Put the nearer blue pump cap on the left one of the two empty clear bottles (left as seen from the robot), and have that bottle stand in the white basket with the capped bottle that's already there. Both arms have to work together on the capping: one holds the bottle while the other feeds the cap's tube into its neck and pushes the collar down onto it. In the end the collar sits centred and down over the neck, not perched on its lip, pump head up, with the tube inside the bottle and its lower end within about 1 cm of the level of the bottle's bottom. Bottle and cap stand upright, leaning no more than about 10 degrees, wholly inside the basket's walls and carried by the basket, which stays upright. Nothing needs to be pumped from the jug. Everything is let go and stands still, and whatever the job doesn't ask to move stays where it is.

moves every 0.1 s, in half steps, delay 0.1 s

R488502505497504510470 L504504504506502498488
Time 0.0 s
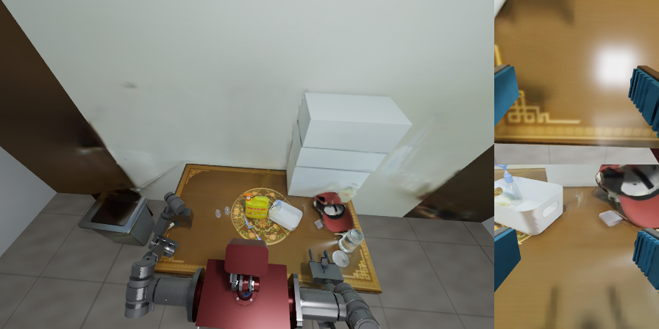C548 R604781340506538592600503493075e590743206 L414778375499600502600501494075e395749335

R480508507491508521470 L511506509510506495488
R478510508492510523489 L513508511510506495495
R476508508492510523500 L513508509510506495500e473504486
R475508510492510525500e511522517 L513508509512506495500e469502484
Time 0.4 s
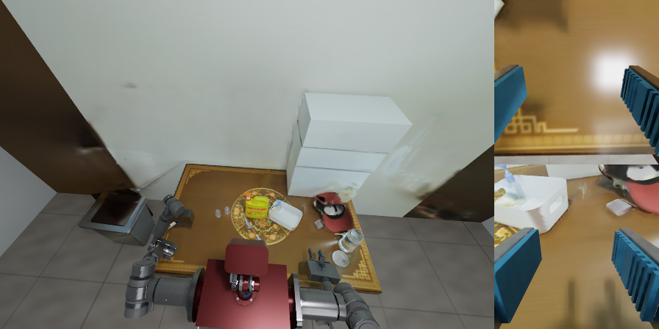C548 R600782341505545589598517486046e590746209 L416779376502600509599499489063e393750333

R477508510492512523500e511522519 L513508509512506495500
R478508508491510519500 L513508509510506493500
R477506510492512523500 L513508511510506493500
R477508510492512523500 L513508511512506495500
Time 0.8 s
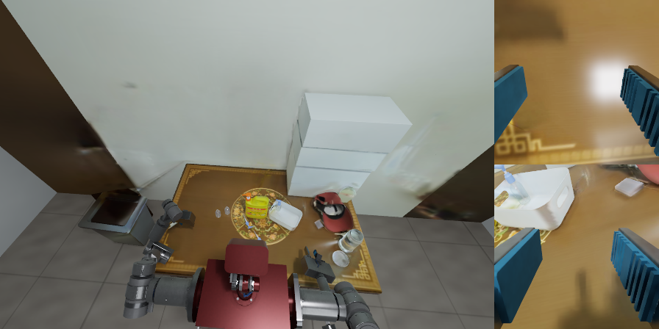C548 R595784343505550586593530478046e589751213 L419781378507598516599495485063e390752330

R475508510492512523500 L513508509512506495500
R475508508492512523500e492526531 L513508509512506495500
R475508508491512521500e500526532 L511508509510506495500
R477506510491512519500 L511508509510506495500
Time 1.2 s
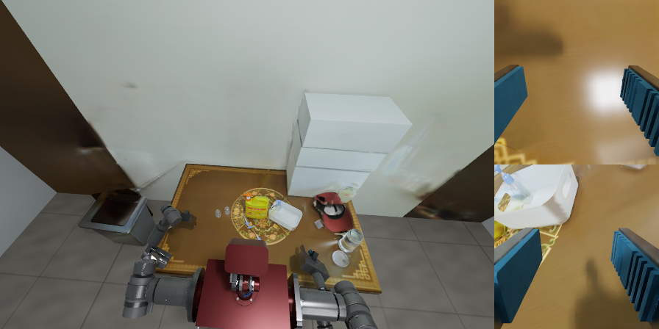C548 R590785345503556583584543467046e585756219 L421783380512596524598493479063e388755325

R475506510489514521500 L513508511512506495500
R475508510492514523500e491526539 L513508509512506493500
R475508510491514521500e503526538 L513508509510506493500
R475506510491514519500 L513510509510506495500
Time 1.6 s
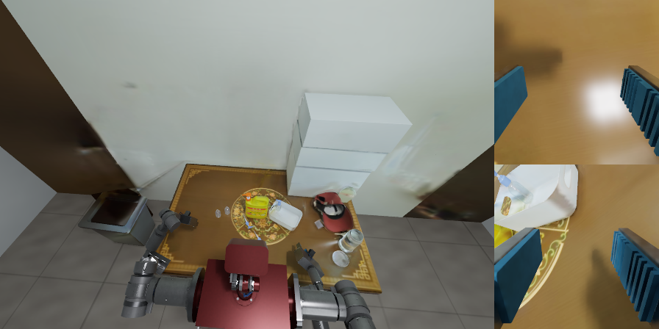C548 R584787347503562578572553455046e581762228 L424785382518593532596490473063e391760320

R475506510491514521500 L513508509512506495500
R473506510491514521500e491522545 L515508509512506493500e640552474
R471506510491516521500e499524546 L517508509509502491500
R475506510489514517500 L513508509510502493500
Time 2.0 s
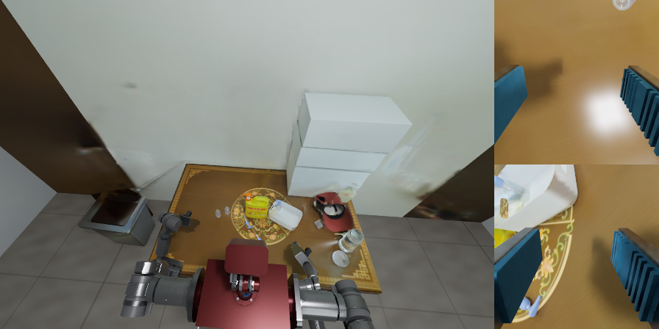C548 R579788349502567574559559445046e578765235 L426786384523590538594490468063e405766315

R475506510489514517500 L515508509512506495500e577512480
R473506510491516519500e487512543 L517508509512504493500
R473506508491516519500e501516542 L515508509510504493500e531506480
R475506508491514517500 L515508509510506493500e507508479
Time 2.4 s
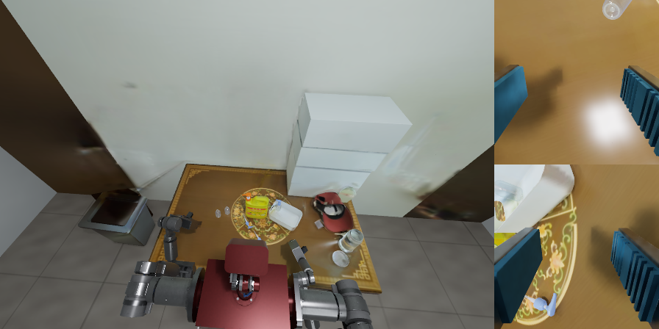C548 R574789351501572569544562435046e574768244 L429788386528585544592489463063e420769311

R473506510489516519500 L515508509510508493500
R471506510489516519500e489508545 L515508509510506493500
R471504510491518517500e503510544 L513506509512506493500
R473506510491518515500 L515506509512506493500
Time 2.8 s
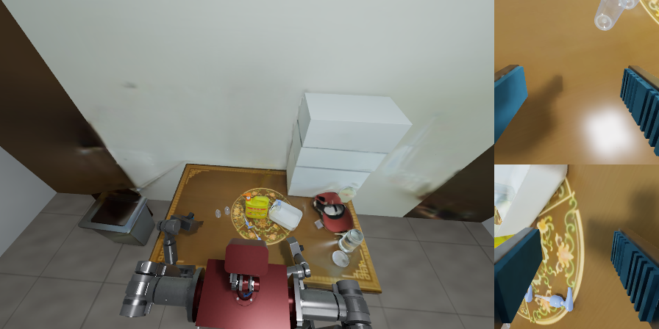C548 R568791353500578563525561425046e570769254 L431789388535579550589488457063e421771305

R473506508491516517500 L515508509510506495500
R471506508489516517500e497504542 L515508511510506495500e480510473
R473506508489518515500e510508549 L515508509512506493500e476510472
R473504510491516515500 L513508507512506493500
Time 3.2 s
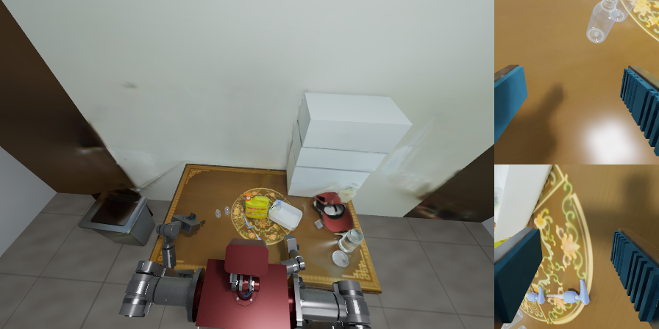C548 R564792355499581558509558419046e568770261 L434790390540573555587488452063e420772300

R473506508489516515500 L515508509510506493500
R471506508489518515500e507502548 L513508511510506495500
R473506510491518515500e511502545 L515508511510506495500
R473506508489518513500 L515508509510506493500
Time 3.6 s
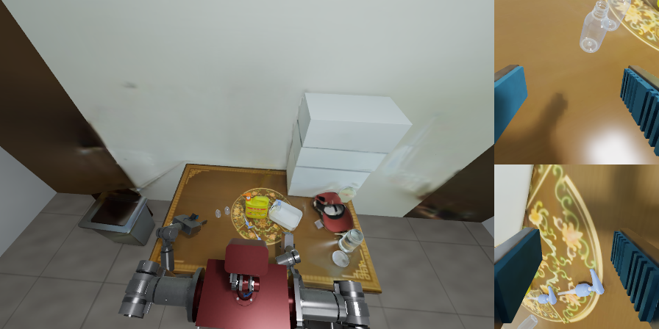C548 R558793357498585552491552415046e569770270 L436792392546567558584488447063e418774295

R471504508489518513500 L515506509512508493500e482504479
R471504510491518513500e507496544 L513506509512506493500e483504481
R473506508489518513500e509496543 L513508507510506495500
R473506508489518513500 L515508509510506495500
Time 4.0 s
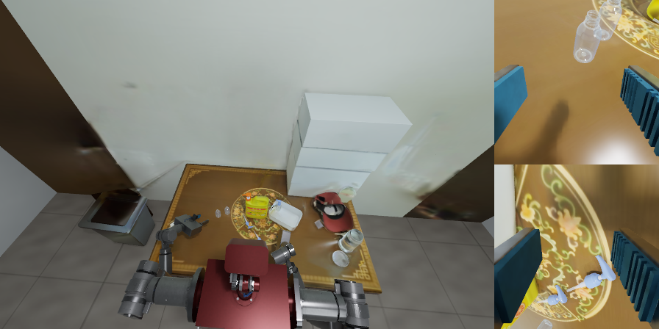C548 R552795359496589545472542414046e569769280 L439794394552559561580490441063e415774291

R473504508489518511500 L515508509510506493500
R473504508489520511500e507492544 L513508509512506493500
R471504508489520511500 L513508509512506493500
R473506508489518511500 L515508509510506493500
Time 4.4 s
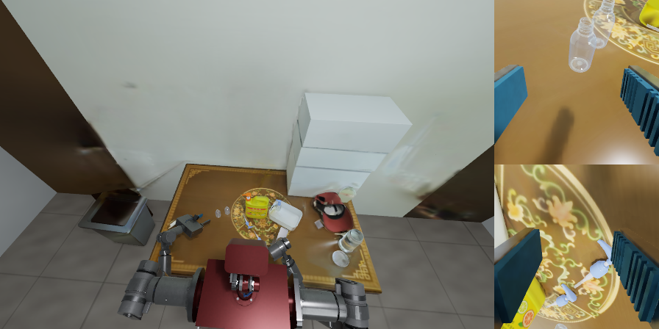C548 R547796361496592539457534416046e570768287 L441795395557552563577491437063e414775288

R473504508489520511500 L515506509510506493500
R473504508489520509500 L515508509510506493500
R470504506489518509500 L513506509510506495500
R472504506491518509500 L513506509510506495500
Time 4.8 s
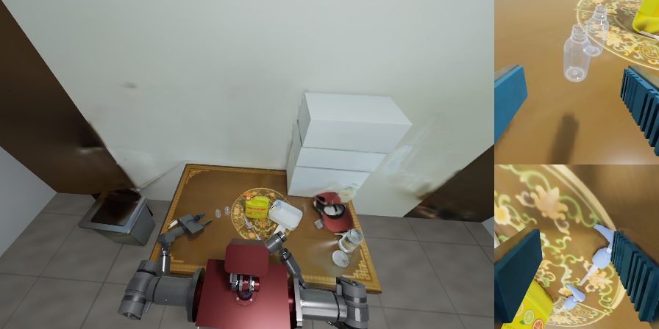C548 R541798363495595531441522423046e570765295 L444797397563544564573494432063e412775287

R476504506490518507500 L513506509510506493500
R478502506490516507500e508486533 L511506507510504495500
R480500505492512507500 L511504507508504495500
R482502505494510504500 L511504507506504496500
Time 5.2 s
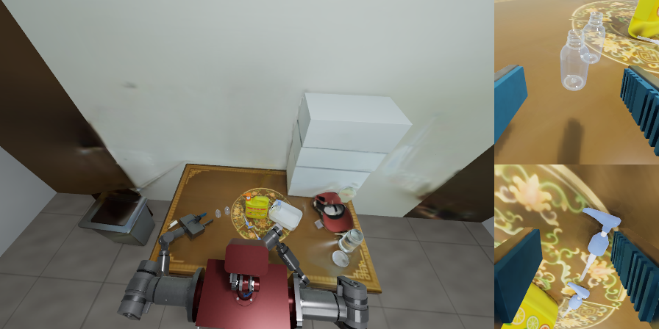C548 R538799364494596526431515429046e571762301 L446799398567537564570496429063e410775287

R480502503492512505500 L508504505504504496500
R482502501492510505500e508488525 L508504505506504496500
R484500501494508504500 L508502505506502498500
R488500503494508502500 L508502503504502498500
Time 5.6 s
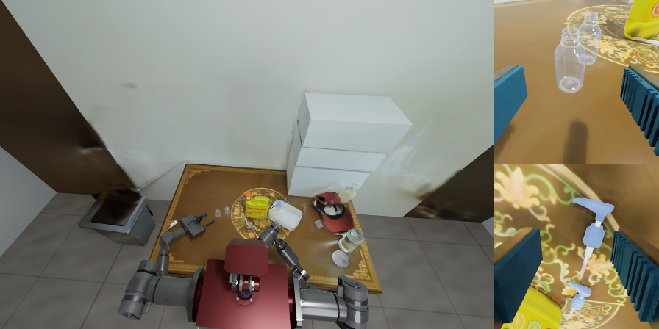C548 R535800365493597523425510434046e571760305 L447800399569533564569497427063e409774288

R486502501494508502500 L508502503
R488500501496506504500e520492521 L506502504502502498500
R490500501498506504500e524492524 L506502504504502498500
R492502501496506502500 L506502504
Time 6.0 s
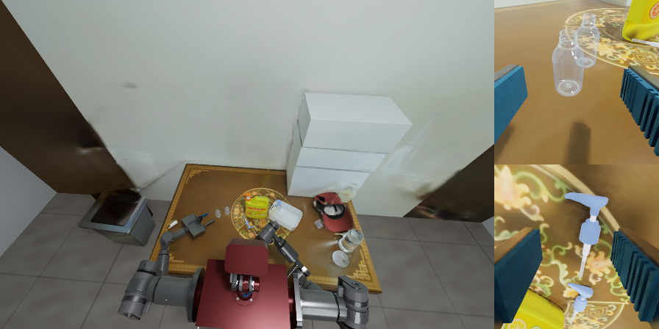C548 R533800366493598520421507439046e572758308 L448800399570531564568498426063e409774288

R490500499496504500500 L506502504502502498500
R490500499496504500500 L504502504
R490500501496504502500e520488523 L504502502502502498500
R492500501e528488526 L506502502
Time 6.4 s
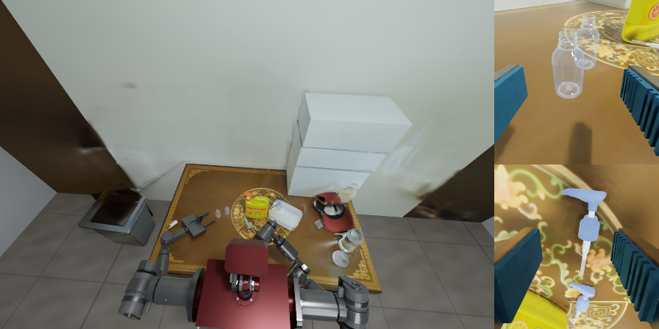C548 R531801366493598518418504443046e573757311 L449801400572529564567499425063e408774289

R496500500498502502500 L506500504502502498500
R494500498496504502500 L504502504
R492500499496504502500e513488519 L504502502502502500500
R492500499e520486523 L506502502
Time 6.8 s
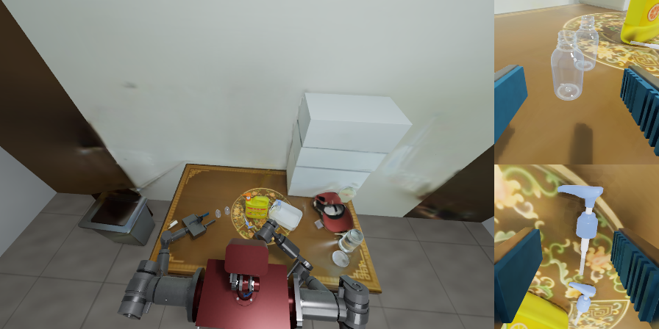C548 R530801366492598517417503445046e576755314 L449801400573527563566499425063e408774290

R494500500498502500500 L506500502502500498500
R492498499496504500500 L504500502
R492498499496504502500 L504502502502502498500
R492500499498504502500e517488519 L506502504
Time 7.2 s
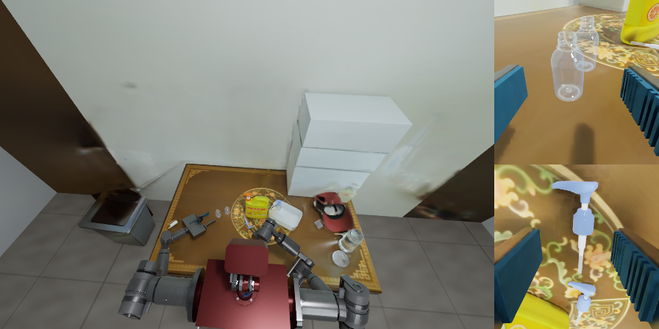C548 R529801367492598516416502447046e578753317 L450801401573525563566500424063e408774290

R492500499e522484522 L506500504
R496500500498502500500 L504502502502502498500
R496498498
R496498496
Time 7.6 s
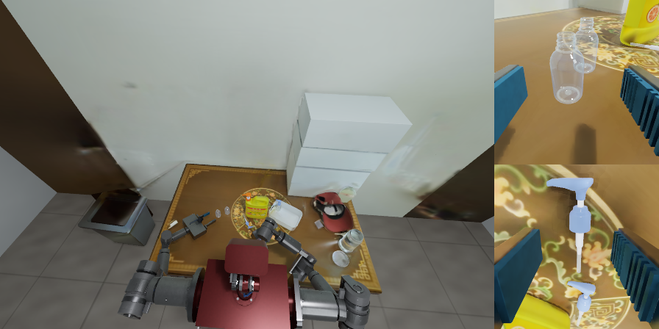C548 R529801367492599515414501448046e580751319 L450801401574525563565500424063e408774291

R498498496
R498498496
R496500498
hold
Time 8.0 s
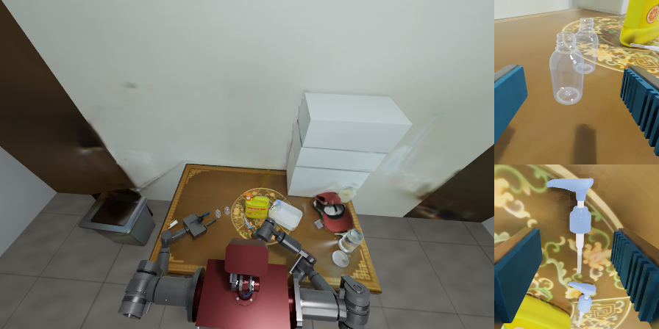C548 R529801367492599515414501449046e580751319 L450801401574524563565500424063e408774291

hold
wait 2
R500510500 L507504508
R500520500 L513510515
R500520500 L513510515
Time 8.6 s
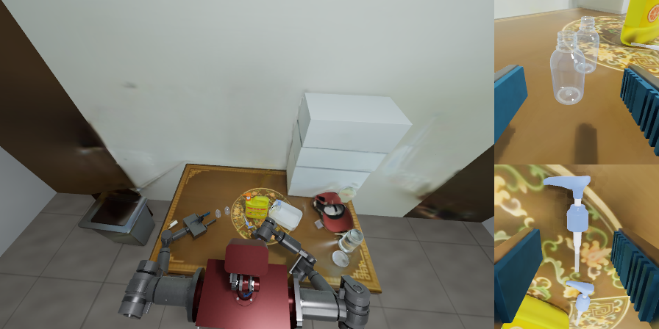C548 R528802367492598515414501449046e580751319 L451802402574524563565500424063e408774293

R500518500e517498507 L513508515
R500518500e519494511 L513508515
R500518500 L511508513
R500514500 L509506511
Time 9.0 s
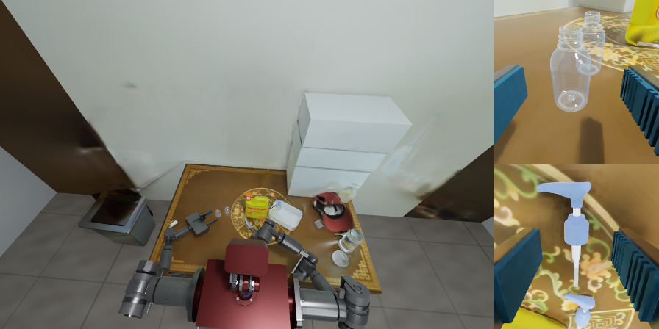C548 R528806367492599515414501448046e583751319 L453804406574524563565500424063e409773296

R500512500 L509506509
R500512500 L509506509
R500512500e515494509 L509506507
R500510500e517490511 L507504508
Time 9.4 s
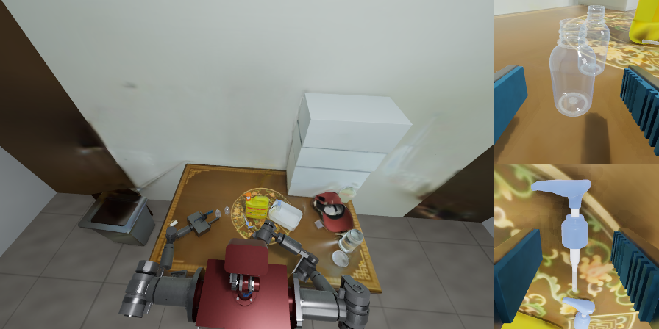C548 R528810366492599514414500448046e583752319 L455806408574524563565500424063e410773298

R500510500 L507504508
R500508500 L506504506
R500506500 L504504504
R500506500 L502502504
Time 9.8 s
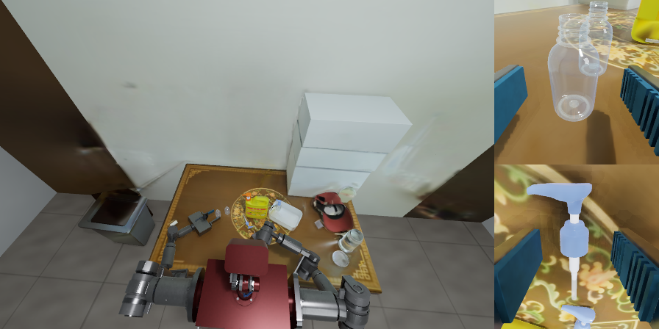C548 R527811367492598515414501448046e585751320 L456807409574525563565500424063e411772300

R500506500 L504502506
R500506500e511492509 L504502506
R500504502e511490511 L504502504
R500504502 L504502504
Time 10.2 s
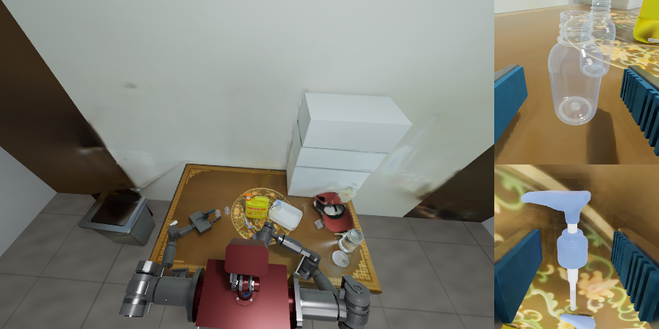C548 R528812367492599514414501448046e586751321 L457807410574525563565500424063e411772301

R500504500 L502502504
R500504500 L502502504
R500504500 L504502502
R500504500 L504502502
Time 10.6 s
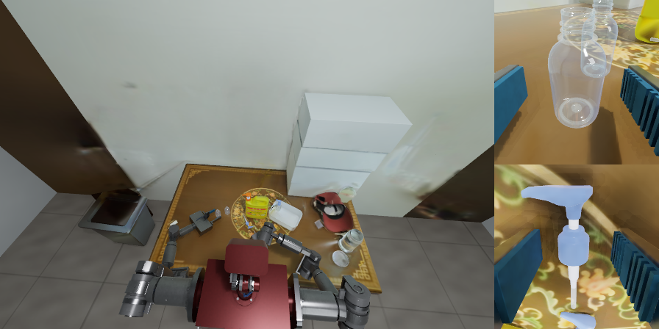C548 R527813367492599515414500448046e586750321 L457808411574524563565500424063e411772302

R500504500 L502502504
R500504500e509492507 L502500504
R500504500e509492509 L502502504
R500504500 L502502504
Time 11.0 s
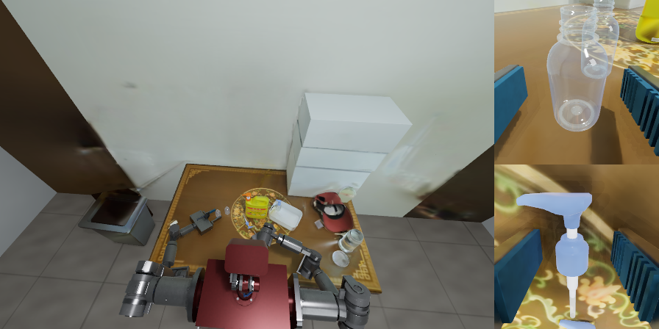C548 R528814366492599514414500448046e587750322 L458808411574524563565500424063e412772303

R500504502 L504502504
R500504500
hold
hold
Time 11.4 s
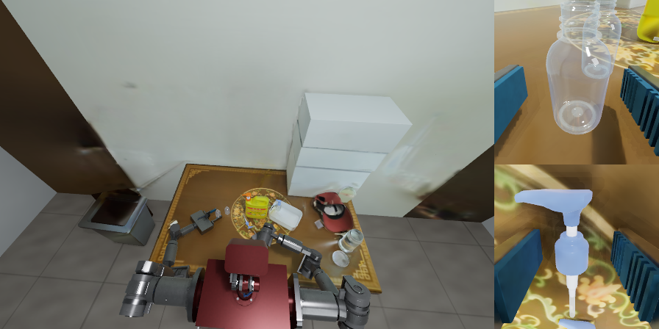C548 R527814367492599515414500448046e587750322 L459809412574524563565500424063e412772303

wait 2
R500500500500502500495 L502500500500500500495
R500500502500502500495 L504500500500500500495
R500500502500500500490 L504500500500500500490
R500500500500500500490 L504500502500500500490
R500500500500502500490 L506500502500500500490
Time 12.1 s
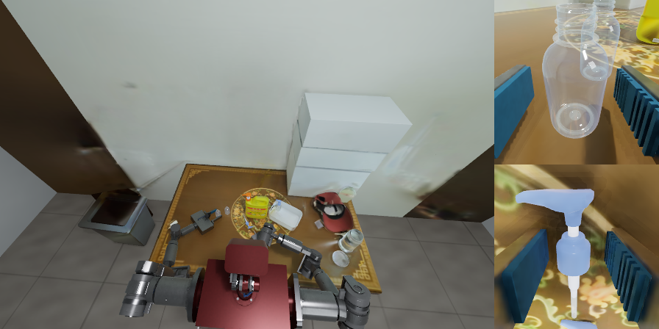C548 R528815367492599515414500449034e587750322 L459808412574524563565500424051e412772303

R500500500500500500490 L504500500500500500490
R500500500500500500490 L502500500500500500490
R500500500500500500490 L500500500500500500490
R500500500500500500490 L500500500500500500490
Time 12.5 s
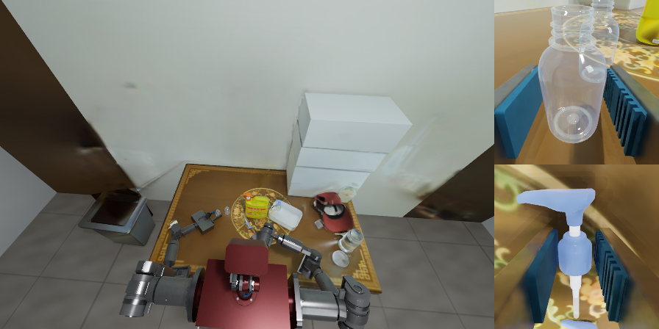C548 R528815367492599515414500449021e587750322 L460808412574524563565500424036e413772303

R500500500500500500490 L500500500500500500490
R500500500500500500495 L500500500500500500490
R500500500500500500495 L500500500500500500495
R500488500500500500495 L502496498500500500495
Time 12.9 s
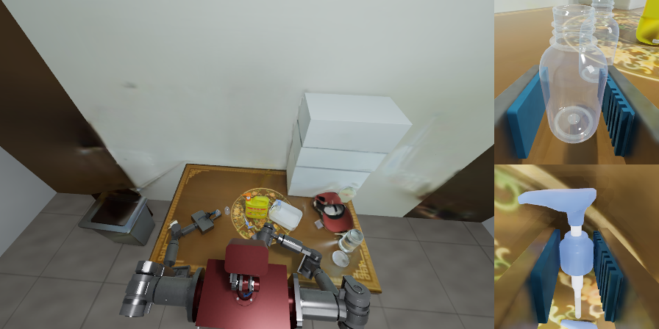C548 R528815367492599515414500449021e587749322 L460808412574524563565500424032e413772303

R500476500500500500505 L504492496500500500495
R500472500 L504490496500500502505
R500472500 L504490498
R498474502504484504500 L506488494
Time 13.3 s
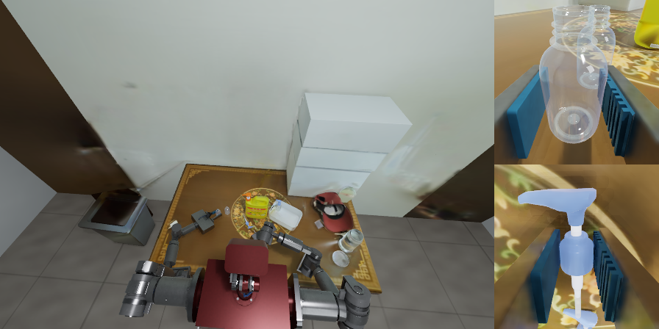C548 R528810367492599515414501449021e588748323 L461806412574525563565501424032e414772302

R496474502509470507500 L507482491
R494476502511466509500 L511486489
R490478503513466509500 L513490487
R486480503513466507500 L513492483
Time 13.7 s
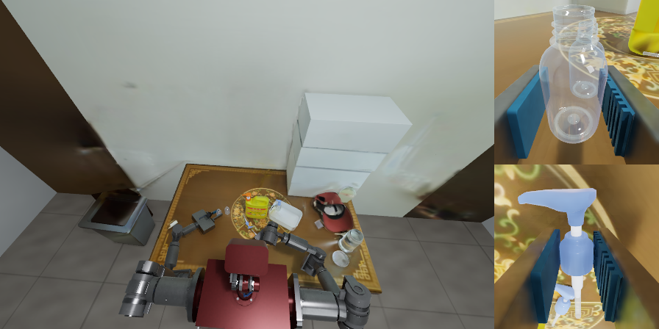C548 R526804367482596519429501429021e593748323 L463803410573525563565501424032e415773299

R482482503515466507500 L515494483
R482484505515468507500e513512489 L515498485
R480484505515466507500e509514487 L515502483e493504482
R480484503517468507500 L515502483e491504483
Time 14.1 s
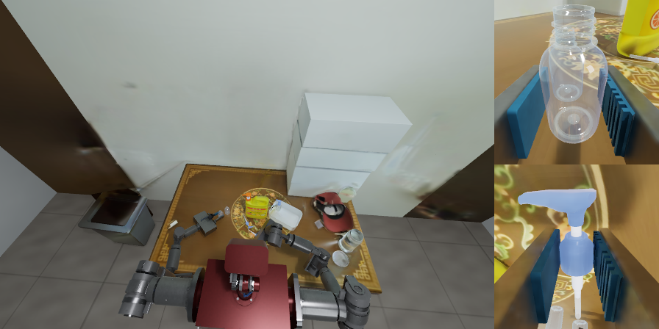C548 R522800369471593524451507413021e598749323 L467802406574525563565501424032e417774295

R480484505518468505500 L517502483
R490492503525440490500 L517500483
R498498500534412477500 L517500483500502498500
R500500500538406473500e511488509 L515500483e493502486
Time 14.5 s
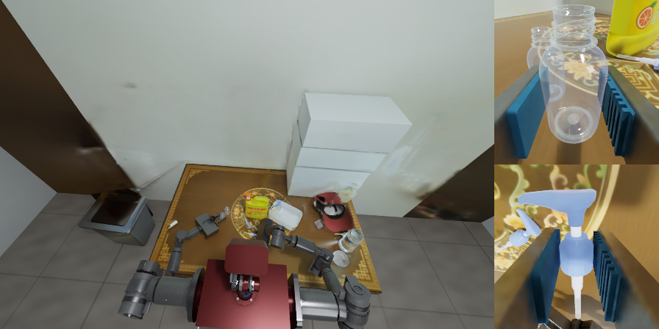C548 R519798369465590526487523404021e601748323 L469803403574525563565500424032e417774292

R502500502538406471500e504494504 L515500483
R502500500536406471500 L517502483
R500500500536408473500 L515502485
R492492505529436488500e510502497 L515500483
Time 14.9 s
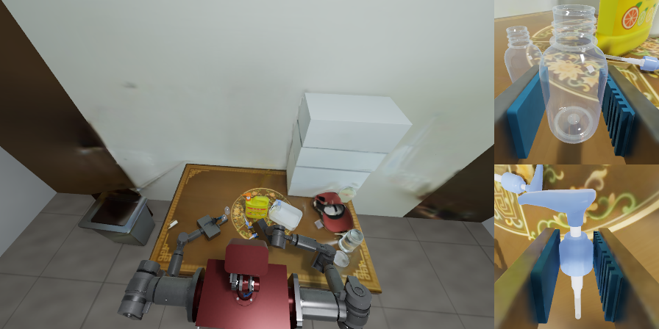C548 R519798369465590526566544439021e604745326 L473803399574524562564500423032e417775288

R484486505522462500500e505524482 L515500483e489502485
R480486503520470505500 L517502483500502500500e483502487
R478486504520470505500 L517502481
R480484505520470505500 L515500485
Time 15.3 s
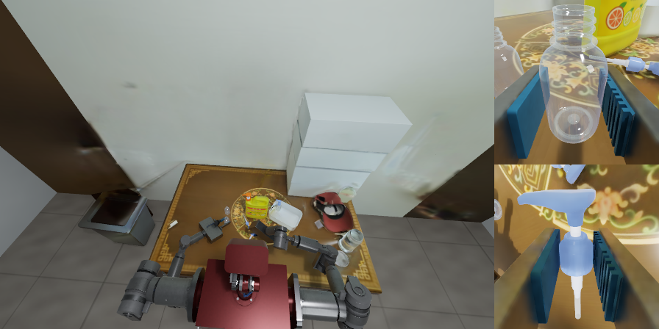C548 R515795370457585530578552464021e606745325 L477803396575524562564500423032e417775285

R480484505522470504500e509516485 L515500485
R480484505524472504500e507520481 L517500483e491502487
R480486503522474504500 L517500483e485502487
R480486505524472502500 L517502481
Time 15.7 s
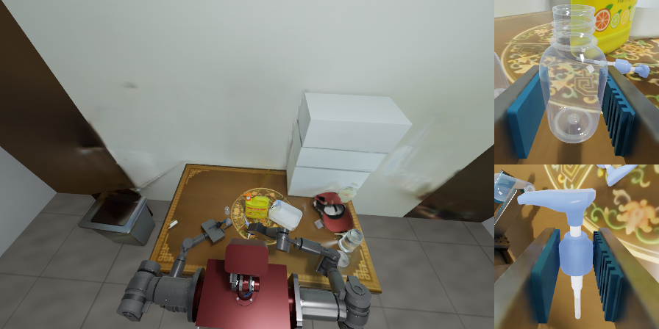C548 R510790372446577534581559496021e609747322 L481802392575524562564500423032e418776281

R480484505526472502500 L515502483
R482482505526474502500e507512487 L515500483500502500500
R482484505526476502500e505514486 L515500483e491500491
R480486503526476502500 L515502485e489500489
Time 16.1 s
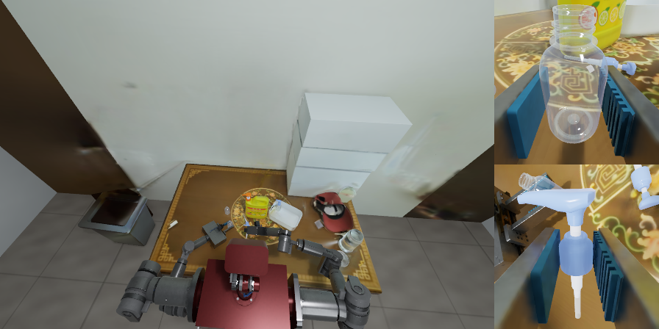C548 R506787373437569536578558525021e612748321 L484802388576524561563500422032e418776278

R480484503528476502500 L517502483
R480484505530476502500 L515500483
R480484505530478502500 L515502483
R480484505530478502500 L515504485e489500491
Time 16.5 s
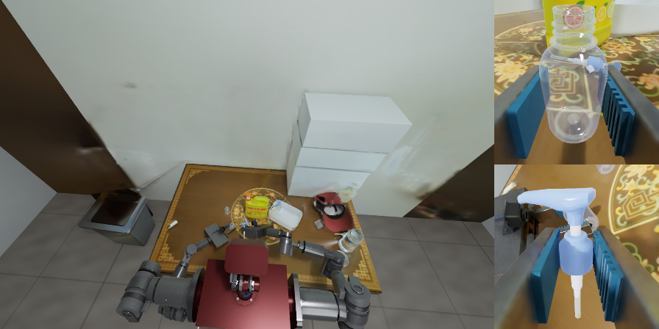C548 R502783373430561539571551548021e613748320 L486803385575524561563500422033e417776276

R480484503530478500500 L515506485e485500493
R480482503530480500500e499510490 L515506483
R482486505530484502500e499514488 L513506485
R488490503518490503500 L507504491
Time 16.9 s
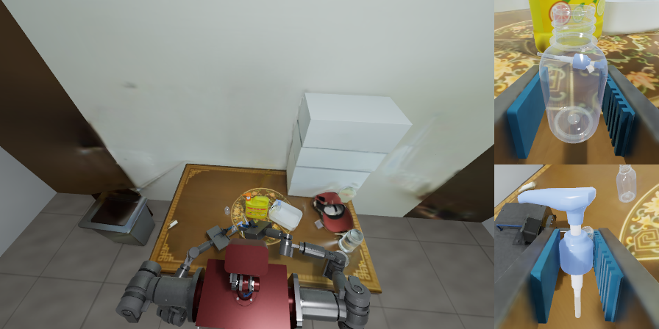C548 R497779374423549540560535572021e615749319 L490804381575524561563500422033e417775273

R490490501516490501500 L507504491e486500501
R488490503522488498500 L509506489e484500499
R486490503522490498500 L509508489
R494494502510494501500e498508494 L504504496
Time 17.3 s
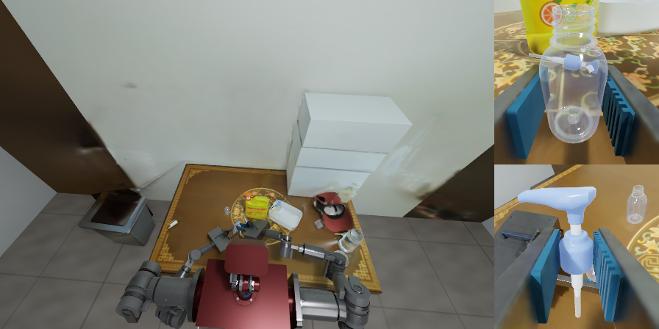C548 R495778374420545541555526579021e615750318 L492804380575523561563500422033e416775272

R494496502510494501500 L504502496
R490494501516494501500 L505504492
R490492501516494499500 L507504491
R492492503514494499500 L506504494e488500503
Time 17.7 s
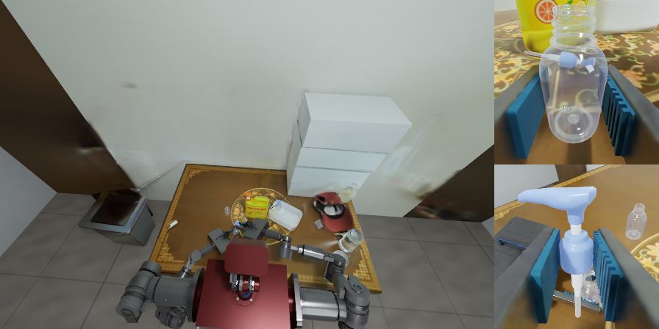C548 R493776375418540541551518584021e614751317 L493805378575524561563500422033e416775271

R494496502510494501500 L504504496e484502505
R494498500510496501500 L506504496
R492498501512496499500 L506502496
R494500502512496499500 L504502496
